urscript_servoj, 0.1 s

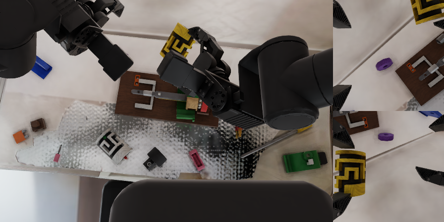R joints -107 -23 139 -125 -89 8 -51, 428 30 162, 64 42 -64, 76 -45 47, 80. L joints 77 119 59 -128 -15 30 -57, 448 210 173, 33 -2 -94, -70 67 -26, 98. Camera 135 36 855, 21 2 -98, 9 -100 0
servoj([-1.8760, -0.3993, 2.4219, -2.1851, -1.5575, 0.1323, -0.8966]) # right
rq_move(67) # right
servoj([1.3420, 2.0814, 1.0234, -2.2381, -0.2691, 0.5310, -1.0022]) # left
rq_move(24) # left

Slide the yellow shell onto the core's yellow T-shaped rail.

servoj([-1.9175, -0.4063, 2.4820, -2.2109, -1.3988, 0.1624, -0.8655]) # right
rq_move(166) # right
rq_move(26) # left
